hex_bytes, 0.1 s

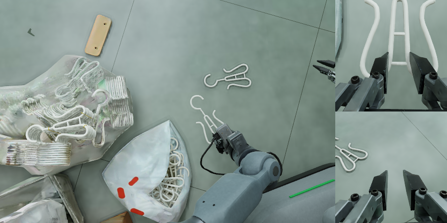R 531 922 232, -58 64 50, 66 1 76, 22. L 186 1010 -10, -23 92 33, 82 1 57, 26. Camera 1111, 0 100 7, 100 0 0

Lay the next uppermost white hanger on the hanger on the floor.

806801800800800800C8B86694886082A813781E0D
